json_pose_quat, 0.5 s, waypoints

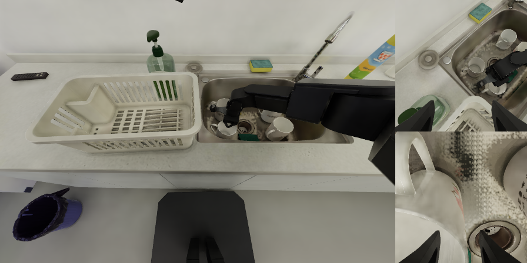R 584 -143 -128, -1 -1 -100, 96 -28 0, 39. L 601 74 337, 49 -51 -71, -72 -69 -1, 58. Base. Camera 220 24 413, 51 -1 -86, -2 -100 0
{"right": {"position": [0.584, -0.143, -0.128], "rotation": [0.002, 0.800, 0.601, -0.006], "gripper": 0.039}, "left": {"position": [0.601, 0.074, 0.337], "rotation": [0.148, 0.849, -0.363, 0.354], "gripper": 0.058}, "base": [0.000, 0.000, 0.000]}

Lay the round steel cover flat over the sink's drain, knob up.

{"right": {"position": [0.587, -0.144, -0.094], "rotation": [0.001, 0.798, 0.603, -0.005], "gripper": 0.040}, "left": {"gripper": 0.057}, "base": [0.000, 0.000, 0.001]}
